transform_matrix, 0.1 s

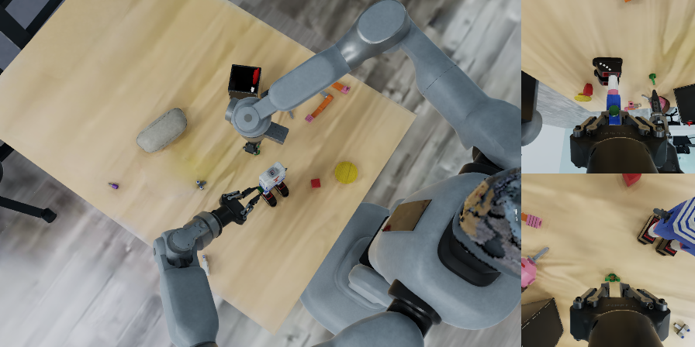R 489 -43 63, 0 -2 -100, -20 98 -2, 19. L 401 75 133, -21 -83 -52, 97 -24 0, 19. Camera 251 250 1356, 14 -18 -97, -82 -57 -1
right matrix: -0.979 -0.205 -0.001 0.489 -0.205 0.978 -0.025 -0.043 0.006 -0.024 -1.000 0.063; gripper: 0.019
left matrix: 0.122 0.971 -0.207 0.401 0.507 -0.240 -0.828 0.075 -0.853 -0.005 -0.522 0.133; gripper: 0.019

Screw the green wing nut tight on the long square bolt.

right matrix: -0.980 -0.197 0.005 0.491 -0.197 0.980 -0.014 -0.044 -0.002 -0.015 -1.000 0.049; gripper: 0.050
left matrix: 0.121 0.971 -0.206 0.401 0.508 -0.239 -0.827 0.075 -0.853 -0.005 -0.523 0.133; gripper: 0.000
